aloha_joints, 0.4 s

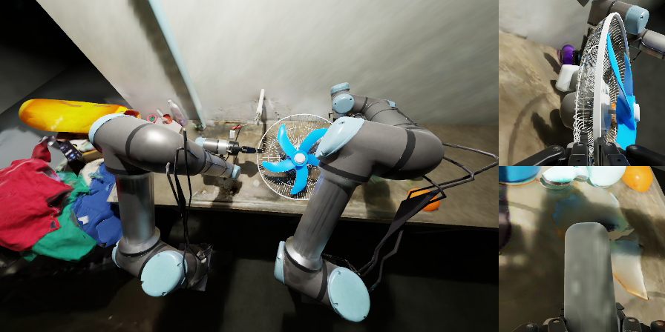R joints 72 -45 65 -90 -118 262, 650 -486 80, -43 -35 -83, -90 17 40, 45. L joints 73 -49 115 -214 -153 -200, 535 -6 145, 9 -97 -24, -64 -24 73, 11. Camera 91 -16 746, 50 8 -86, 8 -100 -5
[1.267, -0.848, 2.002, -3.735, -2.678, -3.484, 0.13, 1.252, -0.790, 1.134, -1.568, -2.064, 4.573, 0.52]

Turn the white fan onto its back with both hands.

[1.271, -0.842, 1.991, -3.699, -2.689, -3.427, 0.00, 1.244, -0.805, 1.175, -1.609, -2.053, 4.575, 0.06]
